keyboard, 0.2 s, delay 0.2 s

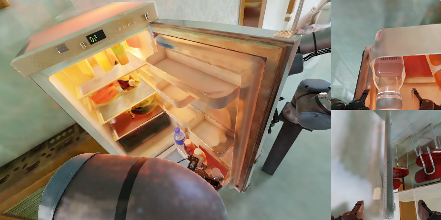R 234 568 363, -24 50 -83, 96 0 -28, 88. L 52 721 278, 67 64 37, -49 1 87, 69. Camera 808, -18 68 71, 97 25 0

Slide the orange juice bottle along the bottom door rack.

R> x1 L> f1
